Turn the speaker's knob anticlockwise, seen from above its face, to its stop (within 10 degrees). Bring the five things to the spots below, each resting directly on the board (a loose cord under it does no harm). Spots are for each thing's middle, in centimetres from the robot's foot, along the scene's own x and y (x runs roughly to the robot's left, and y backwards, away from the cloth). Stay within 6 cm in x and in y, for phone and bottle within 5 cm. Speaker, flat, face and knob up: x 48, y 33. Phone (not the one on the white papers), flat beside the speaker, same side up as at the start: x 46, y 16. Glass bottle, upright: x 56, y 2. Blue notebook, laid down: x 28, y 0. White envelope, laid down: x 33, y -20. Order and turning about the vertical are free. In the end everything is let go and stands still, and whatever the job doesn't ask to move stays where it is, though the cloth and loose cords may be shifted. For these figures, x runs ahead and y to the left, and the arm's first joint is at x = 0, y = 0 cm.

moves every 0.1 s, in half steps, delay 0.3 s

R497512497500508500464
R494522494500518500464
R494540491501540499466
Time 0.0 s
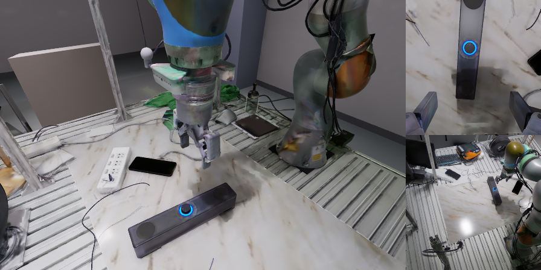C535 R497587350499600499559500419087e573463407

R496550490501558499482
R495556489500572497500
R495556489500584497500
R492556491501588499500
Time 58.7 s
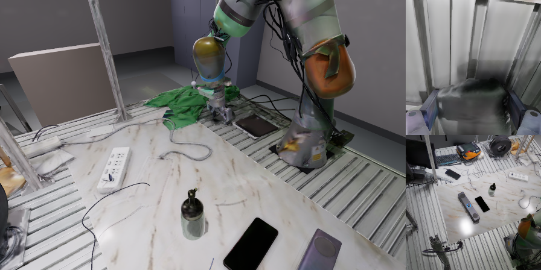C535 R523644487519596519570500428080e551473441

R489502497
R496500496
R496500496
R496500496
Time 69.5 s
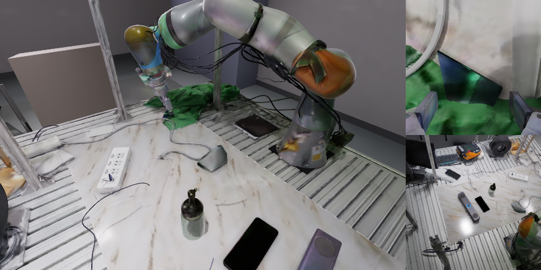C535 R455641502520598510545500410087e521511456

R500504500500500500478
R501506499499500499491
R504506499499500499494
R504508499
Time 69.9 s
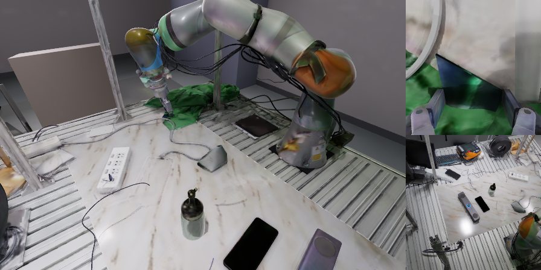C535 R455642502519598510544500410071e520512456

R506504497
R506504497
R506504497
R506504497
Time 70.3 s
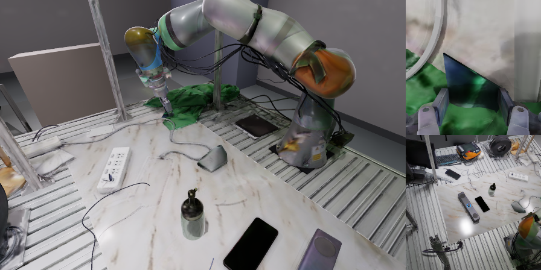C535 R455642502520598510544500410064e520512456

R506504497
R504504496
R503504497
R503504497
R503504497
R503504497
R503504497
R503504497
R503504497
R494504497
R483504497
R475504497
R470506495
R469504494
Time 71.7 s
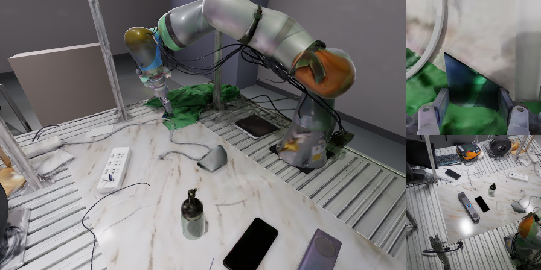C535 R455642502520597509544500410064e520512456

R470502495
R469500497
R467500498
R468500495
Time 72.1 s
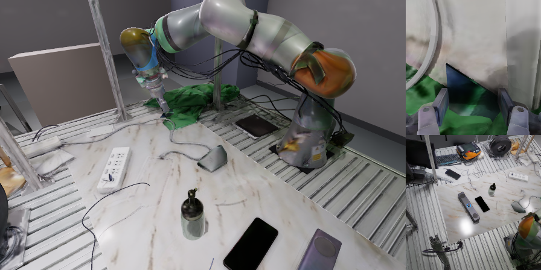C535 R450642501521597509544499410064e517518456

R470502495
R480502497
R489500497
R494498497
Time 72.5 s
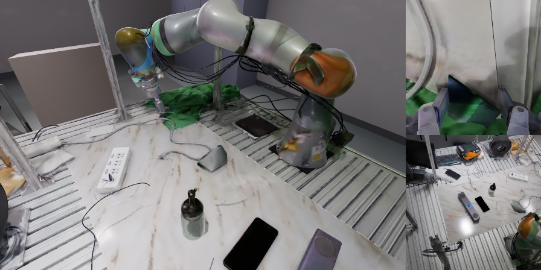C535 R445642501521597509544499410064e515523457

R494498497
R494498497
R494498497
R497498497
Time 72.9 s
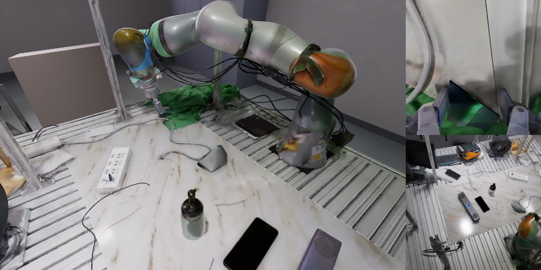C535 R444642501520597509544499410064e514525457

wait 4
R503482503
R506466506
R514462509501518501524
R522470514501534501524
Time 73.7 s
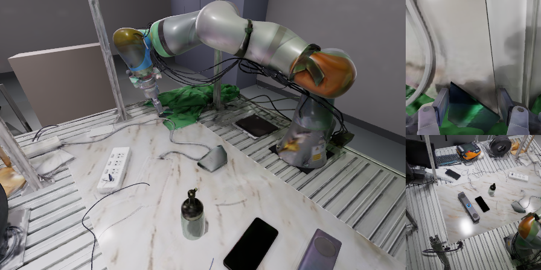C535 R444642501520597509544499410064e515525457

R532480522500540500523
R534484523500544500510
R529488519501538499500
R524488516501530499500
